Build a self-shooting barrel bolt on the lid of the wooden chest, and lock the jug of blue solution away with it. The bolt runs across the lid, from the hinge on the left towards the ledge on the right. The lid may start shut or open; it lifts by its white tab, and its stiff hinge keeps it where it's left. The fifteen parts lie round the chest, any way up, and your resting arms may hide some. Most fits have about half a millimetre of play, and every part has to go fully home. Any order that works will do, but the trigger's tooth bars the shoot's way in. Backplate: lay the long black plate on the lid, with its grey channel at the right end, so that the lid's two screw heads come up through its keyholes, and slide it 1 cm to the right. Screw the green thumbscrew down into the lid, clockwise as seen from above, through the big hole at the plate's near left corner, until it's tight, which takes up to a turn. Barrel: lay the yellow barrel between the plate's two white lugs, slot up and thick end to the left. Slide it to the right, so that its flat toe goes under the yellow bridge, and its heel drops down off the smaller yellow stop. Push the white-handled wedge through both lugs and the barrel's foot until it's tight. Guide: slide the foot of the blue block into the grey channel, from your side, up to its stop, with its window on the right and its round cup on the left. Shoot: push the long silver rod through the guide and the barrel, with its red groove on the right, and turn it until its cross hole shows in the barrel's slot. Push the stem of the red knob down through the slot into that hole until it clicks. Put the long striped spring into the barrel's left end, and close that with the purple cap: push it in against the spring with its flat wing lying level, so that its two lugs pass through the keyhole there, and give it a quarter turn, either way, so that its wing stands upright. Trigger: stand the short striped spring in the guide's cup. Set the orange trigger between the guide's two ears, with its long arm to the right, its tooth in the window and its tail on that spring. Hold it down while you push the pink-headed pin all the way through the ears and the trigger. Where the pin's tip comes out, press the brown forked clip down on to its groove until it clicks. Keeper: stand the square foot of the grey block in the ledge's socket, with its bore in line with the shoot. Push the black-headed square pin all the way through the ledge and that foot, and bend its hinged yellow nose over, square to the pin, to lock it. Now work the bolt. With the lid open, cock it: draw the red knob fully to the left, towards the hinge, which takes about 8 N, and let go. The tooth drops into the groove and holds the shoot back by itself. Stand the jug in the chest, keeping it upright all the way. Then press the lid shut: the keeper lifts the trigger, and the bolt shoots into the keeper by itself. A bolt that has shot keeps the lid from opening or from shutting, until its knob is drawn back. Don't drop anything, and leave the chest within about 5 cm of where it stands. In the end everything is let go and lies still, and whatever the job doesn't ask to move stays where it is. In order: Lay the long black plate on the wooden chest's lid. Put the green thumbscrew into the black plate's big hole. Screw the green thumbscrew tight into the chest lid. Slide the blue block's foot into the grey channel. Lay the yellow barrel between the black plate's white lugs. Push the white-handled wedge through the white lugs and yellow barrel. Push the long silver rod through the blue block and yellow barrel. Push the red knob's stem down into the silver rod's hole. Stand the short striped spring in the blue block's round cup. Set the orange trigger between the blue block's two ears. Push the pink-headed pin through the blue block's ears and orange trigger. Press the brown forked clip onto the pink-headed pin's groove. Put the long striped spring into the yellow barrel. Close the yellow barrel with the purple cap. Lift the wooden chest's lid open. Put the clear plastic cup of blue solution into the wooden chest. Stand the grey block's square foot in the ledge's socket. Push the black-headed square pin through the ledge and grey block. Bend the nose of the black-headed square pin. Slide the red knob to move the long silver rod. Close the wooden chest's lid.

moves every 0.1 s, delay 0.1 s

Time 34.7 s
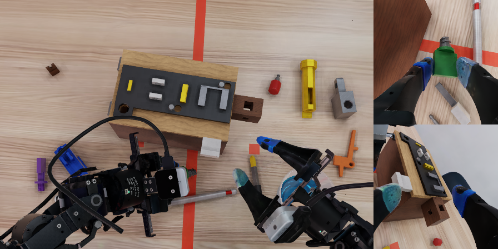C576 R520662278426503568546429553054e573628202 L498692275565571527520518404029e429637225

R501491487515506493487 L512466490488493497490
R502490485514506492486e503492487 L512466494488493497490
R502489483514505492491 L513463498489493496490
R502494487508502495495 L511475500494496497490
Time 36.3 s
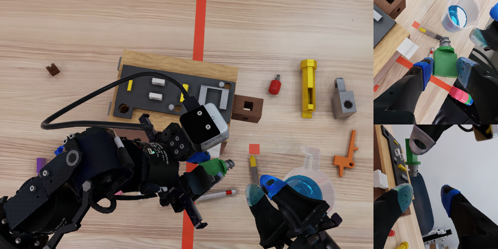C576 R521652268436491576534407517033e567625187 L509655271565575508544471415029e435637239

Re486505491 L503491501498499500490
L505490499497500500490e494489516
L505490500497499499490e492486518
L501492503
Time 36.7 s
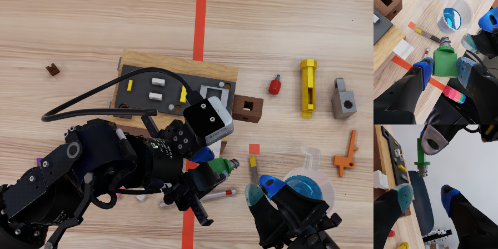C576 R521652268436491576534407517033e565626186 L511652271565576505545467417029e435635243

L500495503
Re491503495 L501498500
Re492503495 Le496494505
Le496494505
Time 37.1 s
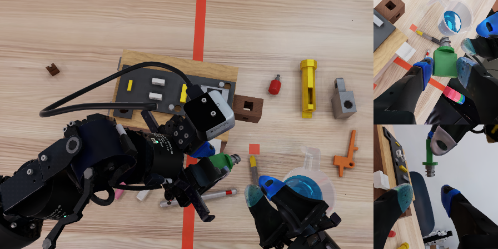C576 R521652268436491576534407517033e564627185 L511651271565576506546467417029e434633245

hold
hold
hold
hold
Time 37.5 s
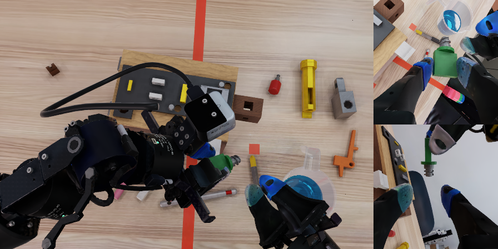C576 R521652268436491576534407517033e563627185 L511651272565576506546468417029e433632246

hold
hold
hold
R495500505500500500495
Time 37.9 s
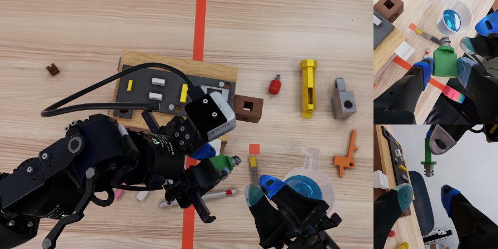C576 R521652268436491576534407517033e562627185 L511651271565576506546468417029e433631246

R490499510501500500495
R493498509
R494497509
R493498509
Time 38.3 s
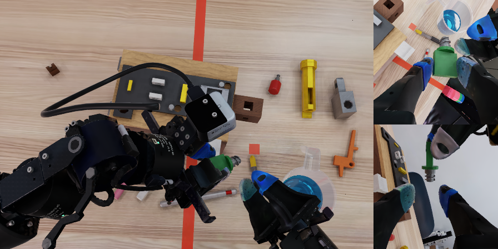C576 R519652271435491576533407517029e561629186 L511651271565576506546468417029e433631246

R493497510
R496497507
R496497506e493505501
R495498506e492506502
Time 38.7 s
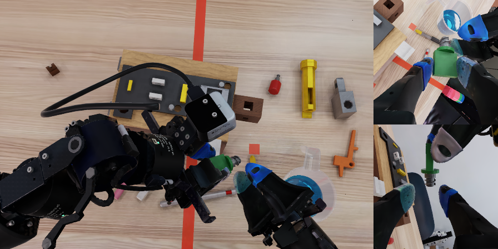C576 R516653273435492576533407518029e560631187 L511651271565576506546468417028e433631246

R495496508
R496496509
R496497507
R498497505501501500471
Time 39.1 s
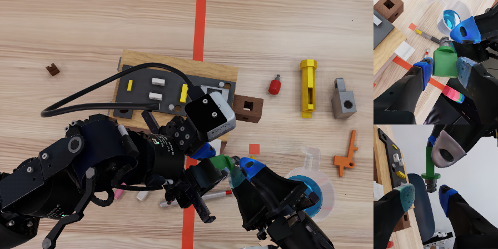C576 R515652275436491576533407517029e558632188 L511651271565576506546468417028e433631246

R499498502501500500471
R500500502500500500485
R500499502501500500487
R500499502501500500487
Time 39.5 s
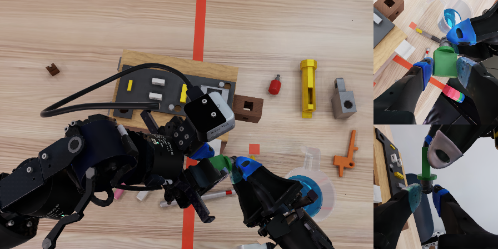C576 R515651275436490576533407516014e558633188 L511651272564576506546468417028e433631246

R500499501500500500487
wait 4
L500499499499500500514
L500499499499500500511
L493492498499500500509
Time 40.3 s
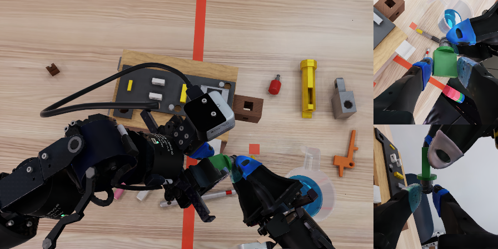C576 R515652276436491576533407517014e558633188 L511651271565576505546466418038e432630247

L485485500e484485505
L482481500e480481505
L480482501
L486490503
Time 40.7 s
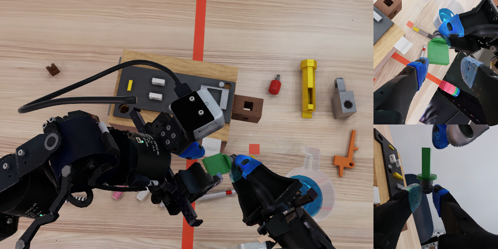C576 R515651276436490576534407516014e558633188 L506643270566575504544465417039e428627248

L493498505
L497501502
L497501502
L497501502
L497501502
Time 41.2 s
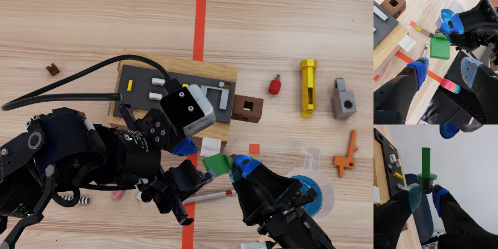C576 R515651276436490576534407516014e558633188 L505642270566575505545466417039e427626248

L498501502
L498501501
hold
hold
hold
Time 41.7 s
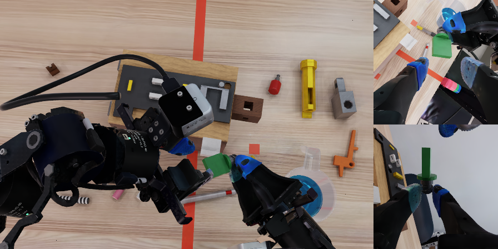C576 R515651276436490576534407516014e558633188 L504643271565576506546467418039e425625246

hold
L491498505503497496500
L482495509505493493500
R492499503495499505490 L475498509505491493500
R484497507489498510490 L474499507505492493500
R480494510488498512490 L473500506504491493505
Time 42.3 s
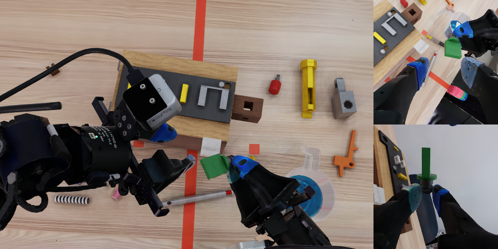C576 R512653276435494576537411526014e557633189 L497639276572566520550470419039e418622237

R479490511489499512490 L472500506504490492505e483490461
R479491511489499512490 L470501506504490492506e485487459
R479490510489498513490 L469502505503489492500
R479490510489498513490 L466503503503489492500
